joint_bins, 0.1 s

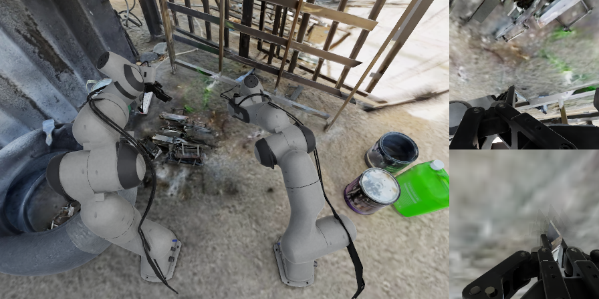R joints 20 61 -7 -70 3 152 31, 814 -78 23, 37 6 -92, 24 96 17, 12. L joints -19 4 26 -116 -37 129 79, 634 300 310, 31 -39 -87, 78 62 0, 88. Camera -115 -15 1190, 46 3 -89, 3 -100 -2

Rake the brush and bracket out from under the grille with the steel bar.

126 128 130 128 125 126 117 0 128 128 128 128 128 128 128 255
